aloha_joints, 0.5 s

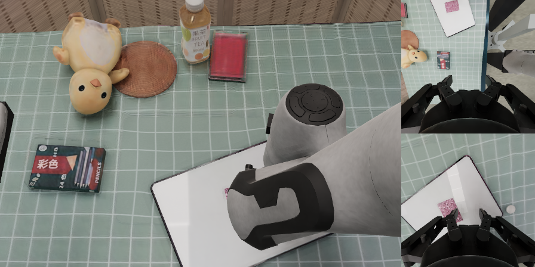R joints 14 12 -2 -149 -3 163 -19, 440 -158 52, 4 -1 -100, -20 -98 0, 56. L joints 0 -41 1 -154 0 113 45, 327 255 310, 0 -1 -100, -100 -1 0, 85. Camera 103 -13 867, 50 0 -87, -1 -100 0
[0.002, -0.720, 0.018, -2.691, -0.002, 1.973, 0.793, 1.00, 0.240, 0.210, -0.038, -2.594, -0.046, 2.842, -0.327, 0.66]

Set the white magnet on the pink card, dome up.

[0.002, -0.720, 0.018, -2.691, -0.002, 1.973, 0.793, 1.00, 0.217, 0.171, -0.123, -2.641, 0.051, 2.823, -0.070, 0.66]
